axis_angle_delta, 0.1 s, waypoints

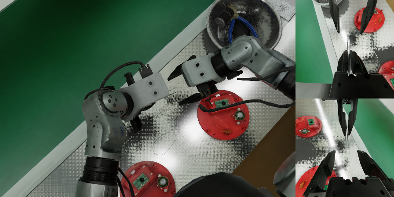R 255 -190 79, 33 68 -65, 93 -34 11, 55. L 278 -129 80, -11 -62 -78, -93 33 -13, 6. Camera 126 24 729, 23 -22 -95, -68 -73 0

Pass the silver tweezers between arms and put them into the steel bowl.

right position: 0.3 0.3 0.1; rotation: -0.47 -0.82 -0.33 0.3; gripper: 5.4
left position: -0.1 -0.5 0.7; rotation: -0.55 0.36 0.75 0.9; gripper: 0.0
